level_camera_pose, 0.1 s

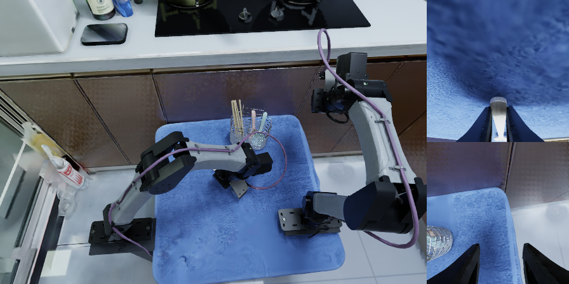R 330 586 504, 4 81 58, 100 0 -7, 35. L 18 820 370, -32 89 34, -71 2 -70, 11. Camera 840, -1 85 53, 100 1 0
R582647376504581558600500493035 L505705343468589534429502430011

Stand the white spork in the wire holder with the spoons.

R582647376505581558600500492035 L507686343482594528441512420000
